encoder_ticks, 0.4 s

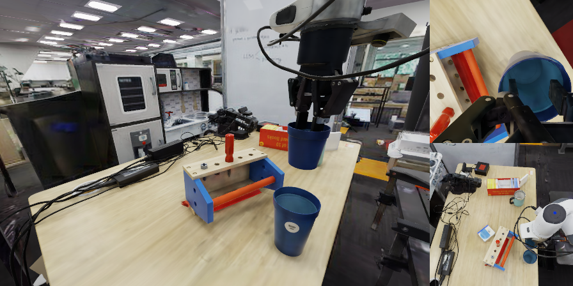R joints 4 -8 27 -145 3 138 -24, 388 228 248, 1 -2 -100, -79 62 -2, 41. Camera 313 604 342, 60 -72 -34, -77 -64 -1
2095,1957,2356,400,2082,3622,1772,41

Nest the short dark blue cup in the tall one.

2116,2000,2397,430,2076,3631,1843,81
